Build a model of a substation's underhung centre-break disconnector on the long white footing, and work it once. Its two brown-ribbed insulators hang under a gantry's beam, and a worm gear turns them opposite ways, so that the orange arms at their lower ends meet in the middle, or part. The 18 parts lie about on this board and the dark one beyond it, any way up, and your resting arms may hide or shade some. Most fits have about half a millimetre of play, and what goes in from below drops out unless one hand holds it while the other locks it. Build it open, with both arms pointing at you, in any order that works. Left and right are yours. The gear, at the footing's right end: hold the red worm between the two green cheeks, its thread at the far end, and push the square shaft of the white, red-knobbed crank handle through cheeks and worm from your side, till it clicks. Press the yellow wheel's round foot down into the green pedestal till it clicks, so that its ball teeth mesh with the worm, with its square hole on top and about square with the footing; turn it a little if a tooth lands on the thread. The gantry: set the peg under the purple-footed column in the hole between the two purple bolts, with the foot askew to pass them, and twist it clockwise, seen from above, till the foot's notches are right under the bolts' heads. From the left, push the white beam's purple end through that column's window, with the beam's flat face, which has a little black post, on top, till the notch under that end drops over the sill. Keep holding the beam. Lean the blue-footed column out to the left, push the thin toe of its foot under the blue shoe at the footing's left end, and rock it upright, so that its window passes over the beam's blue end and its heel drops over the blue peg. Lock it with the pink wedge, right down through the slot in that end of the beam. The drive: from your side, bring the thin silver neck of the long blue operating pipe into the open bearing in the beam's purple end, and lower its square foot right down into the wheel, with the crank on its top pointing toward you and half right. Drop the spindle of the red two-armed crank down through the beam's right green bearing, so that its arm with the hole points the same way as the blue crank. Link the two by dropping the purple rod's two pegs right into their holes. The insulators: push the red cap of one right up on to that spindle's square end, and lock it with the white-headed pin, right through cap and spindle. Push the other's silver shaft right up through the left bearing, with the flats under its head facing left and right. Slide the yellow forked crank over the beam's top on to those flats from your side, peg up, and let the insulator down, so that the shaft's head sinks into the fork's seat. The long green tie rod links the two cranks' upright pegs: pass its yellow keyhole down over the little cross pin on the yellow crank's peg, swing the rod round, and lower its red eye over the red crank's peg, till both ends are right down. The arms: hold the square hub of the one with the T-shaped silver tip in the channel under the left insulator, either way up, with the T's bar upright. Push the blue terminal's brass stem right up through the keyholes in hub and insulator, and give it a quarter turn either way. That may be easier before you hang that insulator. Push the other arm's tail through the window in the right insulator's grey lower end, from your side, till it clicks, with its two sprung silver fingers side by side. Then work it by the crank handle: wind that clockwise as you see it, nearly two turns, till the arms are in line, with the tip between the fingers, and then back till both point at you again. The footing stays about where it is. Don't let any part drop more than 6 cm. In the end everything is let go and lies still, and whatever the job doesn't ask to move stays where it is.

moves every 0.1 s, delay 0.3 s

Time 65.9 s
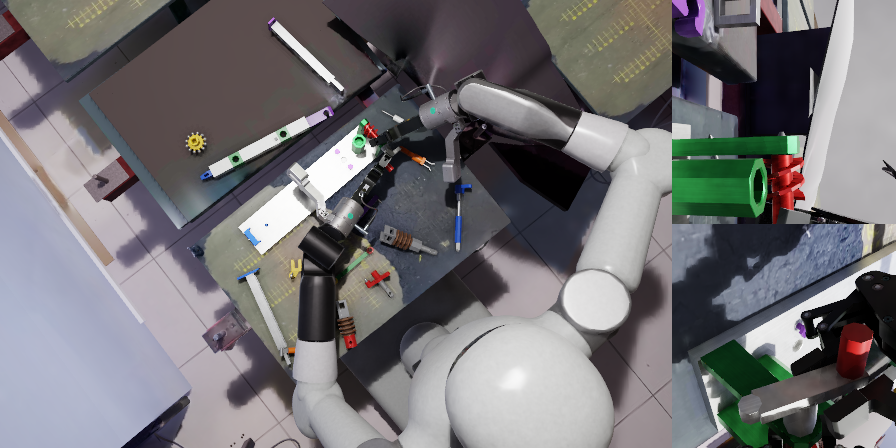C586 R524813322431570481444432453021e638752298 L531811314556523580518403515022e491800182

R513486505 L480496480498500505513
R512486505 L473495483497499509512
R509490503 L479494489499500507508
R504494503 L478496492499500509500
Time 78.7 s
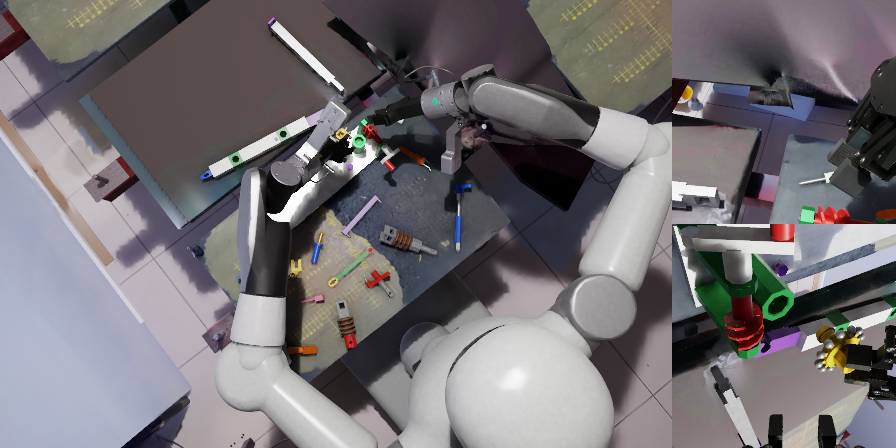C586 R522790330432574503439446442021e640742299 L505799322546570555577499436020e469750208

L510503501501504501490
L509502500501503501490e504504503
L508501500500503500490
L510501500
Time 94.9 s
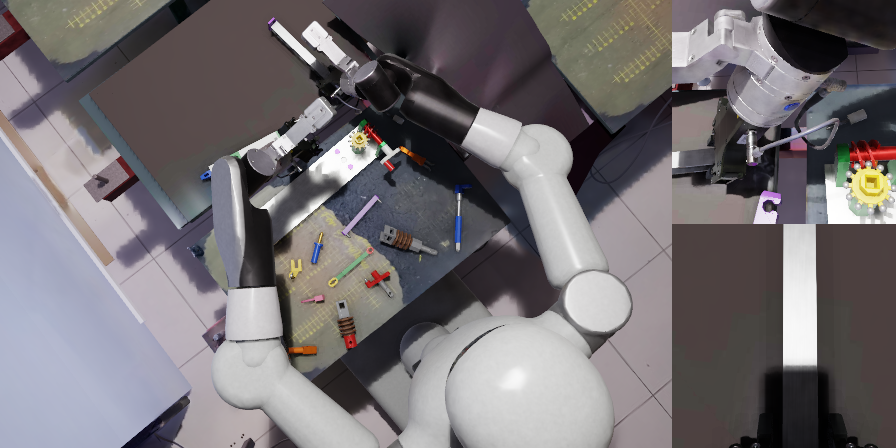C586 R496822364461583539569499572033e590759300 L487793321538579548567513426027e470738211

R497501503
R498499502
R498498501
R498498501500500501467
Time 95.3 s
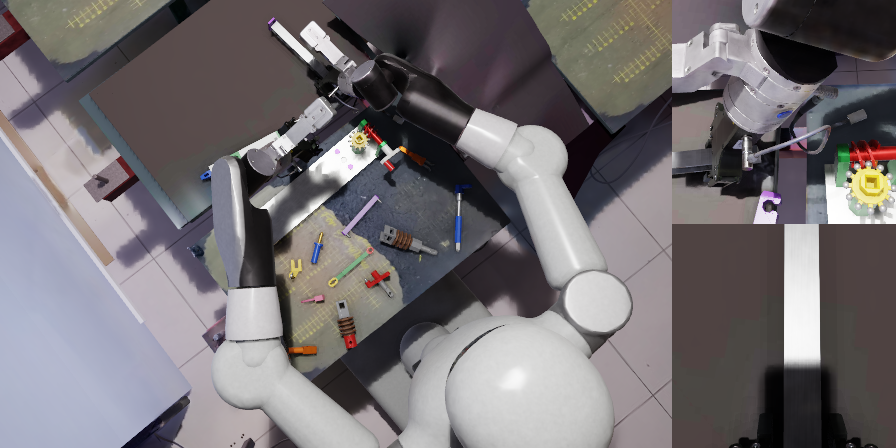C586 R495824365461583539569499572033e588759299 L487793321538579548567513426027e470738211

R498498501500500501467
R499498501500500500479
R499497501501500500482
R499497501501500500482
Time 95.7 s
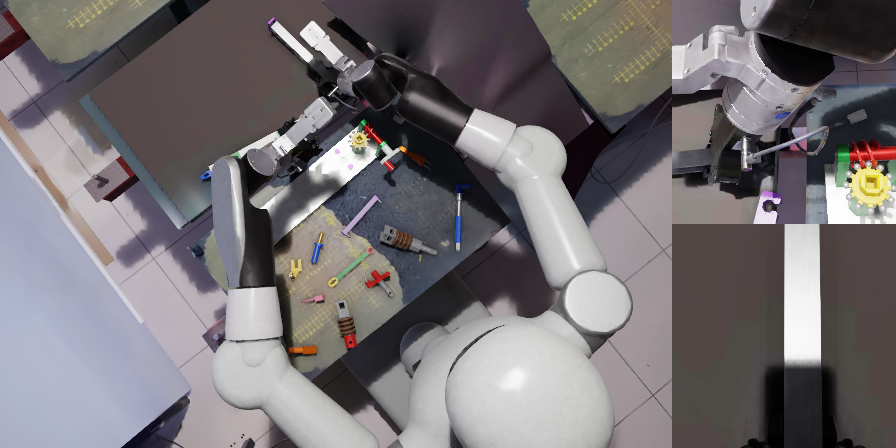C586 R494824365460583539569499572020e588759299 L487793321538579548567513426027e470738211

R499498500500500500481
R499498501
R499498501
R499498500
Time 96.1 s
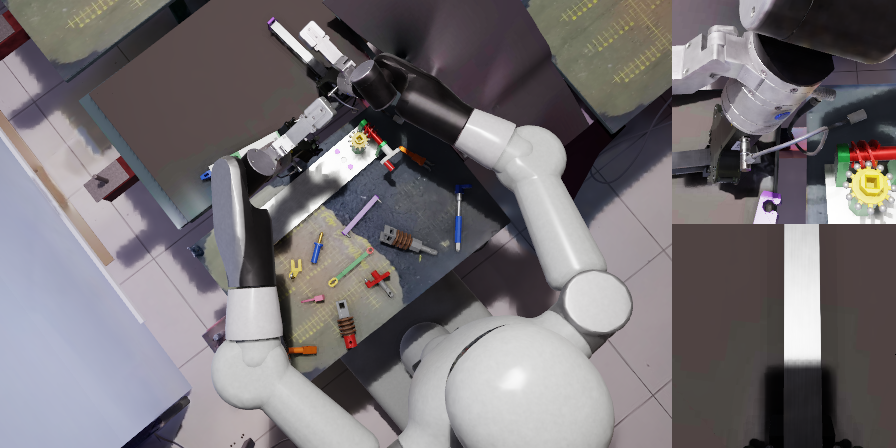C586 R495824365461583539569499572020e588759299 L487793321538579548567513426027e470738211

R499498500
R499498500
R499498501
R499498501
R499498500
R499498500
R499498500
R499498501
R499498501
R499498500
R499498500
R499498500
R499498501
R499498501
R499483499502499501490 L486495502503501508511
R499468498503499501490 L472489504507502514511
R499473501 L478490503506501510508
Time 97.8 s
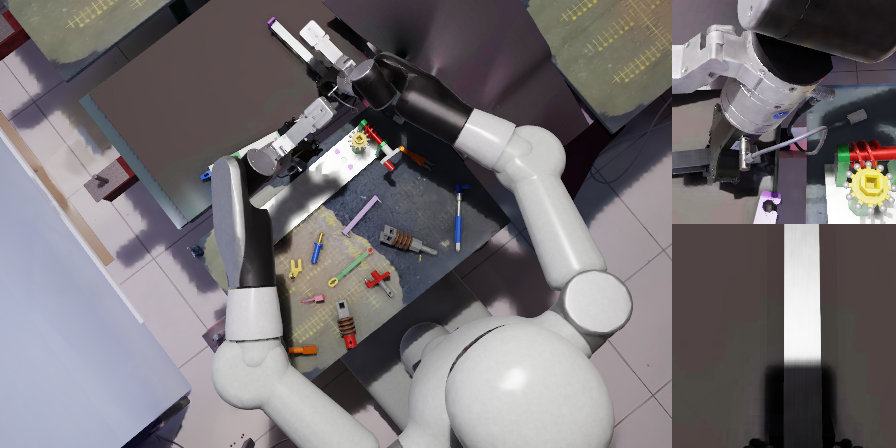C586 R494824365461583539569499572020e588759299 L487793321538579548567513426027e470738211

R499481496508496504490 L477491503505501510500
R500483488513493506490 L471489504507503514500
R503491490508495504490 L478490503506501510500
R504493491509495504490 L478491502506501510500
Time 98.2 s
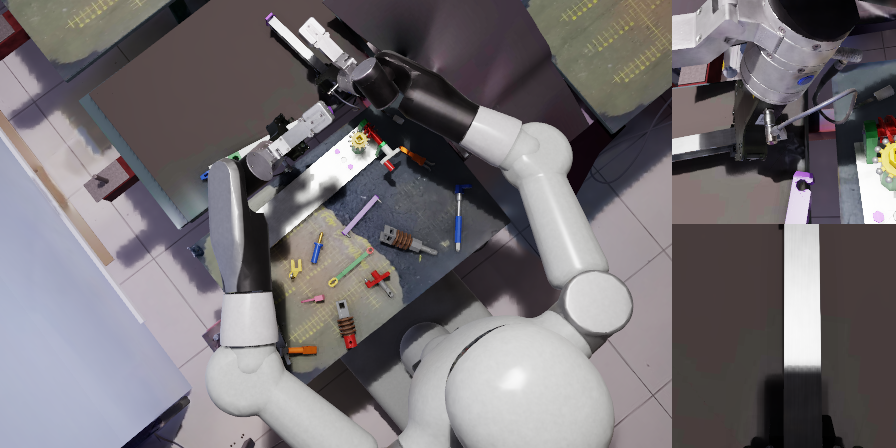C586 R494815364458580543567496574020e593758300 L479790323526580553561529426038e468735209

R501487488514493506490 L472489504507503514500
R502494489509495503490 L479491502505501510500
R503494490509494503490 L483488503505502510500
R501487488514492505490 L479483505507504514500
